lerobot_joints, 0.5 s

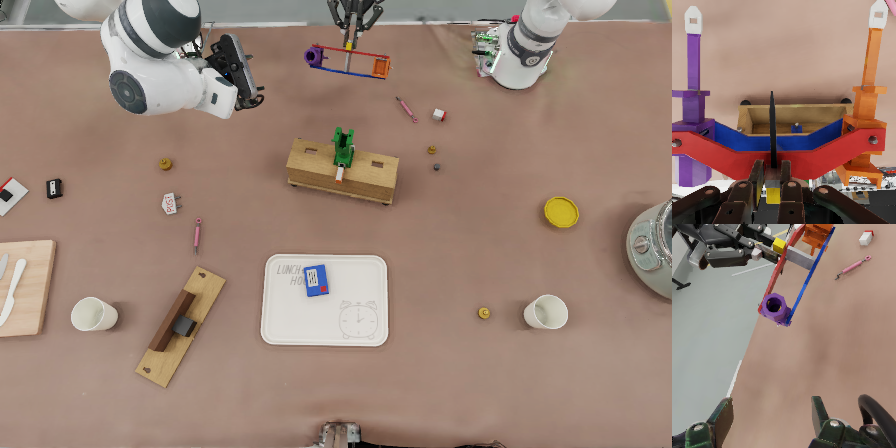R joints 52 -12 -20 -140 41 101 -85, 215 -188 263, -64 40 -66, 77 32 -55, 63. L joints -71 -6 -26 -139 57 123 60, 112 33 248, 72 -16 -68, 21 98 0, 14. Camera 852 20 1050, -33 -2 -94, -1 100 -2
{"right_j1.pos": 51.8, "right_j2.pos": -11.8, "right_j3.pos": -19.8, "right_j4.pos": -139.5, "right_j5.pos": 40.8, "right_j6.pos": 101.3, "right_j7.pos": -84.6, "right_grip.pos": 75, "left_j1.pos": -71.0, "left_j2.pos": -6.1, "left_j3.pos": -25.5, "left_j4.pos": -138.6, "left_j5.pos": 56.8, "left_j6.pos": 122.7, "left_j7.pos": 59.5, "left_grip.pos": 17}

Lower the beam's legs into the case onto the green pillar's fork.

{"right_j1.pos": 38.5, "right_j2.pos": -27.8, "right_j3.pos": -20.4, "right_j4.pos": -150.8, "right_j5.pos": 28.1, "right_j6.pos": 104.2, "right_j7.pos": -56.2, "right_grip.pos": 76, "left_j1.pos": -71.0, "left_j2.pos": -6.0, "left_j3.pos": -28.5, "left_j4.pos": -141.8, "left_j5.pos": 76.0, "left_j6.pos": 109.4, "left_j7.pos": 46.7, "left_grip.pos": 0}
